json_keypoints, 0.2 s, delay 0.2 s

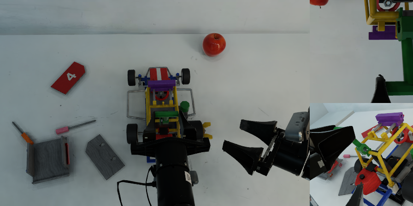R 321 -155 195, 54 80 -25, 69 -60 -41, 91. L 346 -4 225, 97 4 -24, -4 100 0, 47. Camera 97 23 684, 53 0 -85, -1 -100 0
{"right": {"points": [255.9, -251.5, 225.8, 282.6, -122.2, 218.3, 359.1, -188.5, 172.3]}, "left": {"points": [229.9, -8.8, 254.4, 345.0, 29.3, 225.4, 347.5, -38.0, 225.1]}}

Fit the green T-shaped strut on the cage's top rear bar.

{"right": {"points": [255.8, -251.3, 226.0, 282.6, -122.0, 218.3, 359.1, -188.5, 172.3]}, "left": {"points": [234.1, -18.7, 260.3, 348.4, 4.2, 229.3, 350.1, -19.9, 227.1]}}
